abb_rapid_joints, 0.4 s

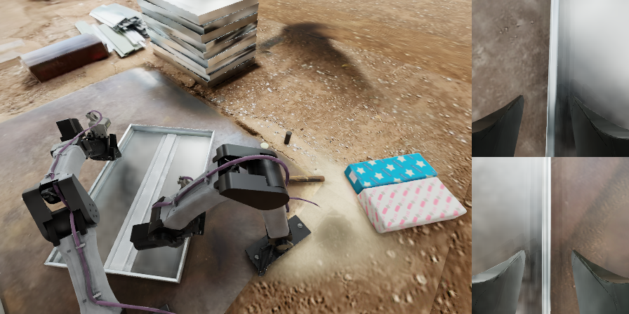R joints 63 104 59 -56 44 107, 206 -36 32, 56 -44 -70, -64 -77 -3, 49. L joints -6 152 134 -29 24 23, 635 112 34, 58 -47 -66, -62 -78 0, 49. Camera -115 9 714, 53 -35 -78, -55 -84 0
T_ROB_R: MoveAbsJ [62.6,103.9,58.7,-55.8,44.3,107.4], vmax, fine, tool0;
T_ROB_R: g_MoveTo 49.2;
T_ROB_L: MoveAbsJ [-5.5,152.5,134.4,-28.5,24.1,23.4], vmax, fine, tool0;
T_ROB_L: g_MoveTo 48.5;

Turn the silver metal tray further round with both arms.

T_ROB_R: MoveAbsJ [62.2,98.0,61.8,-56.8,41.7,105.0], vmax, fine, tool0;
T_ROB_R: g_MoveTo 49.8;
T_ROB_L: MoveAbsJ [-5.6,142.5,132.8,-32.5,22.7,22.1], vmax, fine, tool0;
T_ROB_L: g_MoveTo 49.6;
